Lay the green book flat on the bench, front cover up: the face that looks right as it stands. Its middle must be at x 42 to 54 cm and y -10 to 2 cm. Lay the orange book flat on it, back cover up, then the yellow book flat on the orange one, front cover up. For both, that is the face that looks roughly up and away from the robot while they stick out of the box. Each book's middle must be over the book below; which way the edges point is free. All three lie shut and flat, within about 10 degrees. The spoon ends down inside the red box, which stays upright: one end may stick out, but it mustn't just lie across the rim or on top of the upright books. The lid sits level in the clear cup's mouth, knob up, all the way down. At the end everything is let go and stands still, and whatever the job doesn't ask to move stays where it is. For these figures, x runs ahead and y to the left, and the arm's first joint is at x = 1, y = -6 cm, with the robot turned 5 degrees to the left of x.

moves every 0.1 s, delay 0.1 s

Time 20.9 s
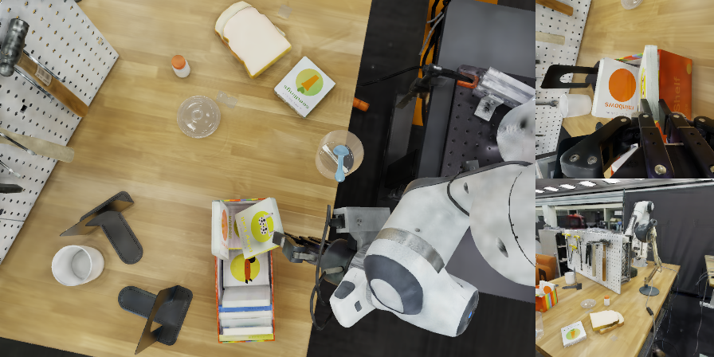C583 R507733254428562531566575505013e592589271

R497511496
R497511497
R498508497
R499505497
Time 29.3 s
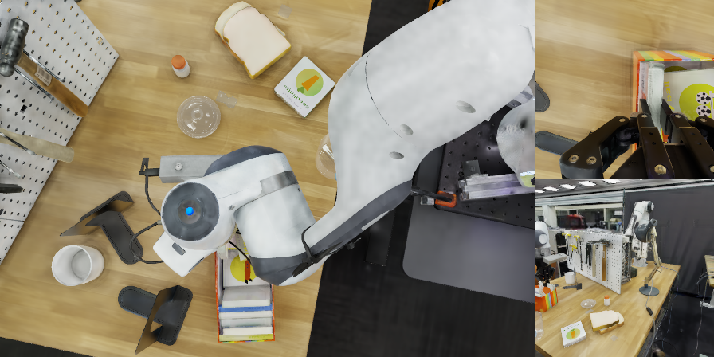C583 R481737259500600500600500503015e570601294

R516444497510517504485
R521430500512520505490
R524438513513522506490
R526452526514523506490
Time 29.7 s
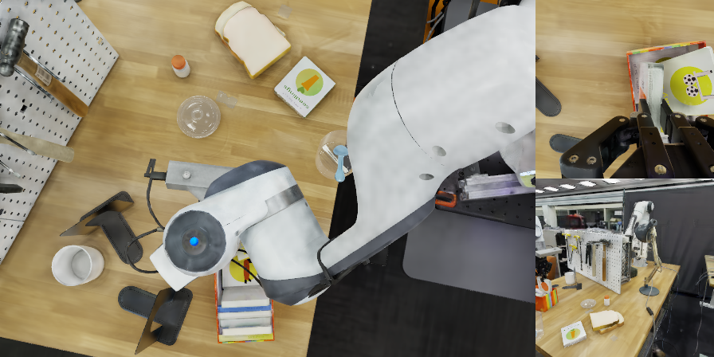C583 R482727256498600509599503487015e575597290

R526471537514524506490
R528486542514525505490
R530494542514525504490
R530496540514525504490
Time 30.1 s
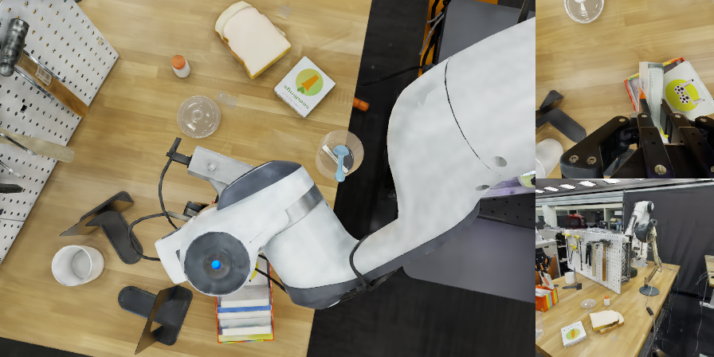C583 R485720264494597523593514465015e582591288

R530495539514524504490
R530493538514524504490
R530492538514524504490
R529492538514524504490
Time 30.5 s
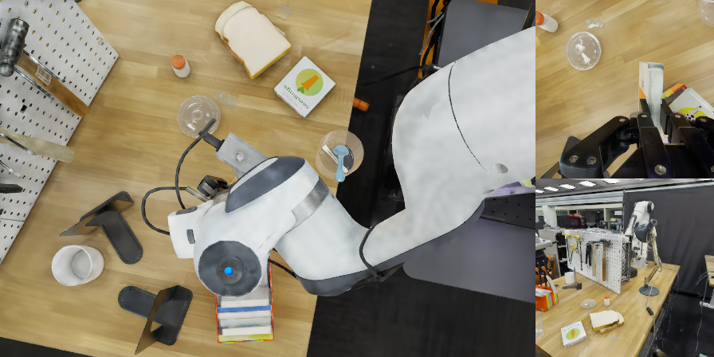C583 R490722275497593537580524446015e583591286

R529492538514525504490
R528493538514525504490
R528494538514524504490
R527496537514524504490
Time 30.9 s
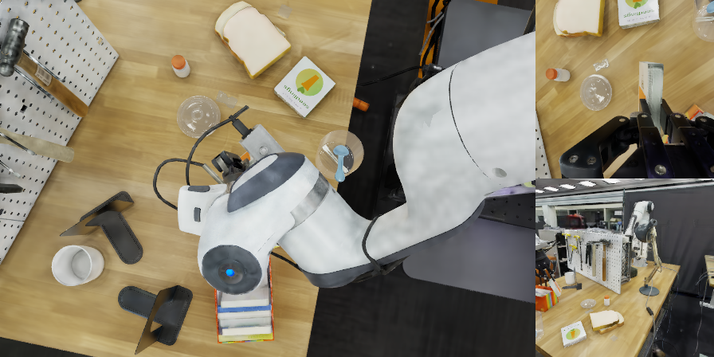C583 R495722286502587549563537432015e583591285

R526499536514524504490
R526501535514524504490
R525505534514524504490
R524506533514525504490
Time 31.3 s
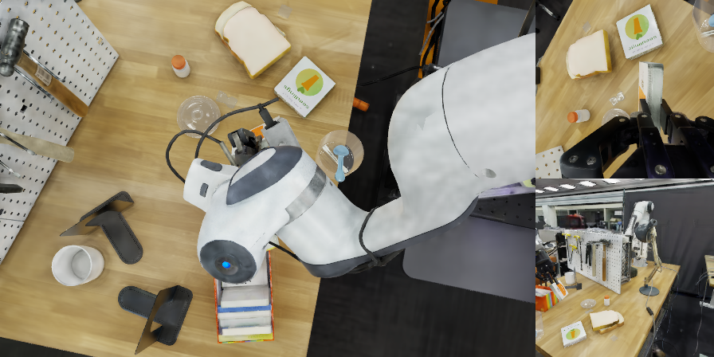C583 R500722296511581558543549424015e582592284

R523509531515525503490
R521511530515525503490
R520514528515524503490
R520516526514525503490
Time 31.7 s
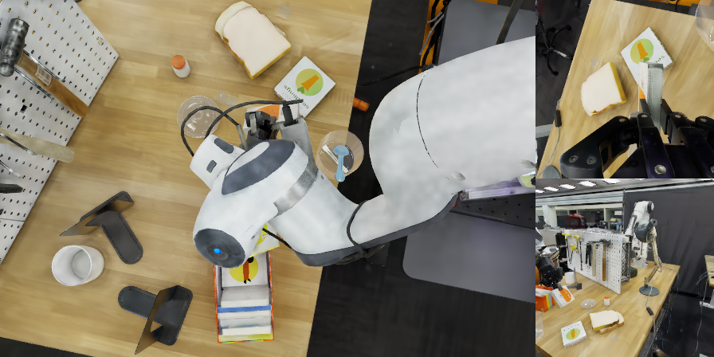C583 R505726306521573565520561424015e578595283

R520517525514525503490
R521518524513526503490
R522519522513526503490
R522519522513526502490
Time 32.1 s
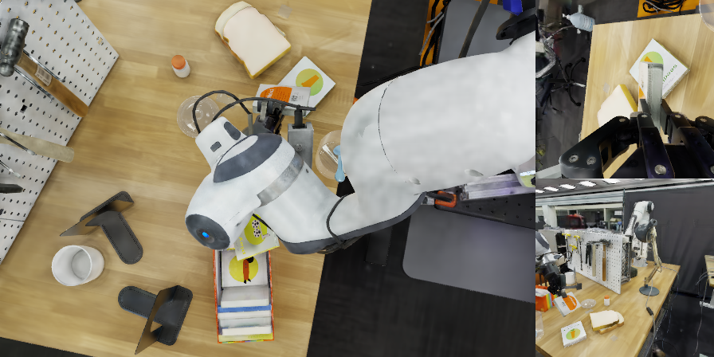C583 R510732315532566568499572431015e571602282

R522519521513527502490
R522519520512527502490
R522519519512526502490
R521517517511524502490
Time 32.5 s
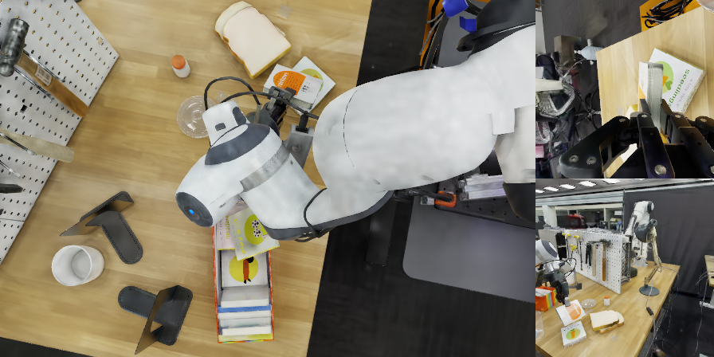C583 R514739323545559567479580444015e565610281

R518513513508520501490
R515512507505516499490
R513511503502513498490
R512510500501511498490
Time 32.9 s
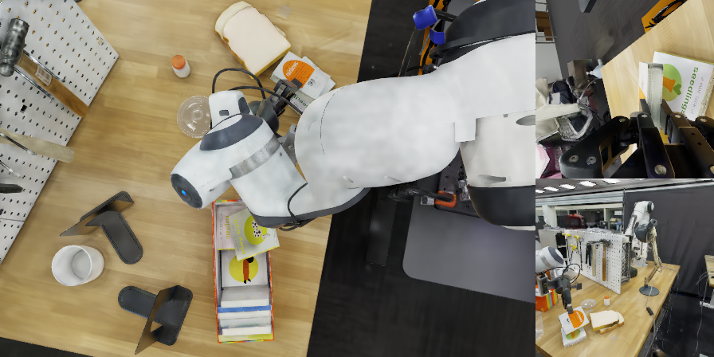C583 R517744328553555565467584456015e561616281

R512509499500509498490
R512507498500508497490
R512506498500508497490
R512506498499508497490
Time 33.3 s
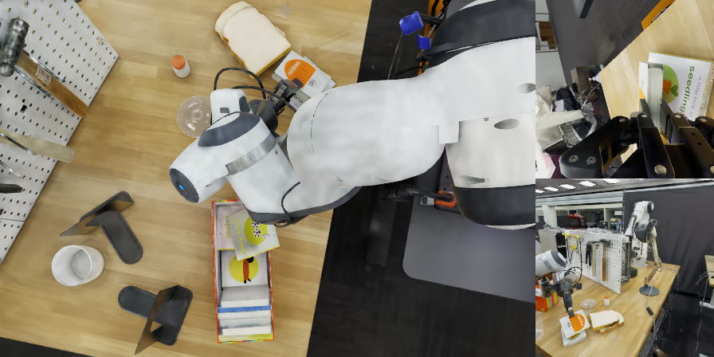C583 R517748329555554564464584460015e559620281

R512506498499508497490
R512504497499507497490
R511501496498506497490
R511499495498505497490
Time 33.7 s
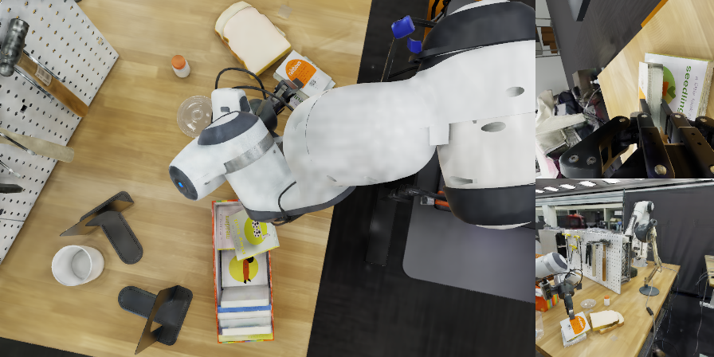C583 R518750330556553563463585462015e558622281

R511498495498505497490
R511498495498505497490
R511498495498505497490
R509498496498504497490
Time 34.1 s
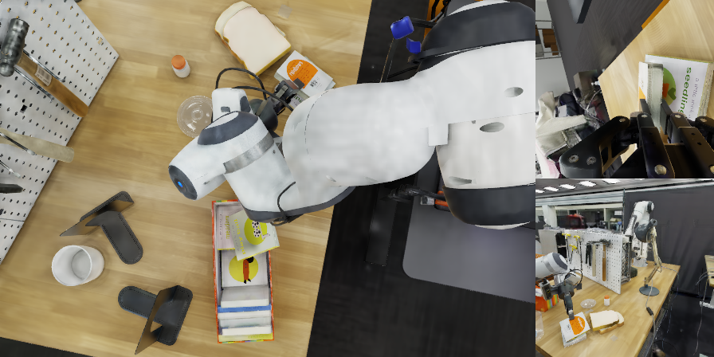C583 R519750330558553562462585463015e558622281

R506499497498503498490
R503499497498501498490
R501499498
hold
